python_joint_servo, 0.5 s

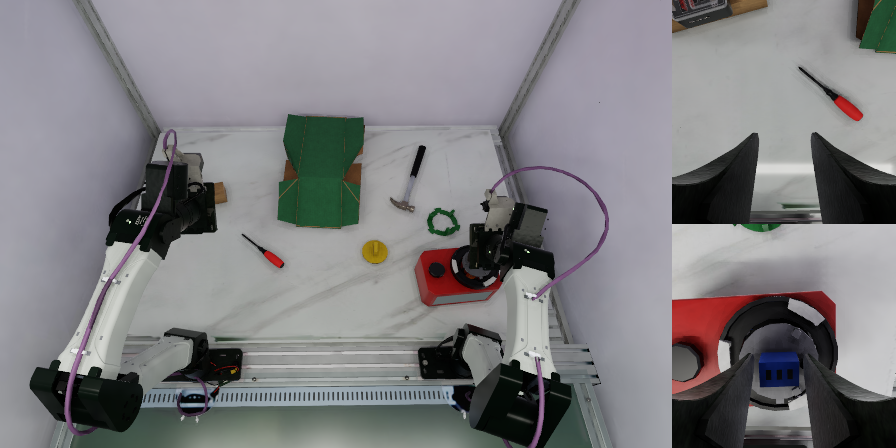R joints -20 51 41 -44 -13 -16, 219 -353 138, 62 2 -79, 2 -100 0, 42. L joints -10 59 64 -51 -7 -7, 267 277 238, 70 0 -71, 0 -100 0, 44. Camera -184 -6 960, 51 -1 -86, -1 -100 0
right.servo_j([-0.342, 0.889, 0.723, -0.765, -0.222, -0.283])
right.gripper.move(0.042)
left.servo_j([-0.170, 1.028, 1.116, -0.885, -0.115, -0.123])
left.gripper.move(0.044)

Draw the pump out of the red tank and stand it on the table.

right.servo_j([-0.335, 0.886, 0.717, -0.755, -0.222, -0.277])
right.gripper.move(0.043)
left.gripper.move(0.043)
